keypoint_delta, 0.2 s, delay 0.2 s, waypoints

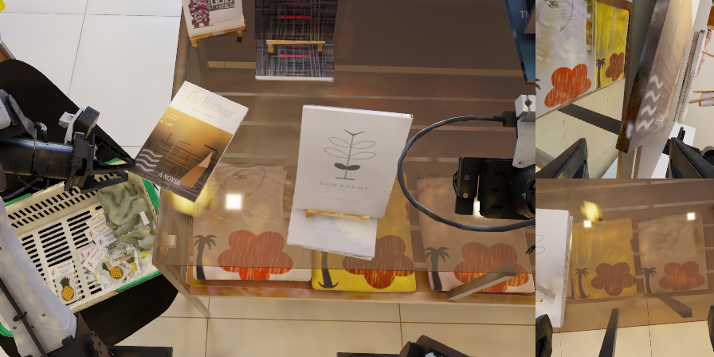R 300 574 228, 4 88 47, 100 -2 -4, 97. L -242 780 330, 88 46 6, 46 -88 9, 51. Camera 792, 1 93 37, 100 -1 0

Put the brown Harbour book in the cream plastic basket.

R499500499498501501507500501 L533506513500497508494505513
